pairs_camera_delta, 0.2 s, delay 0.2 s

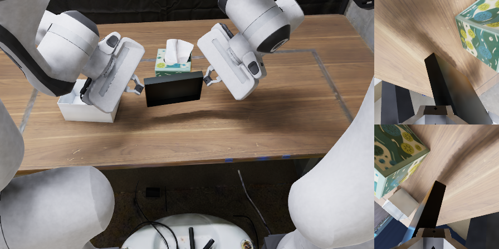R 59 -124 859, -70 55 45, 55 82 -14, 0. L -132 -97 836, 74 46 49, 43 -88 19, 0. Camera 745, -1 -64 -76

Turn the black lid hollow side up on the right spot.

R: position x=+43 y=+18 z=-15 rotation rx=-14.8 ry=+0.1 rz=-0.9 | L: position x=+86 y=+3 z=+3 rotation rx=-13.5 ry=-3.2 rz=-6.0
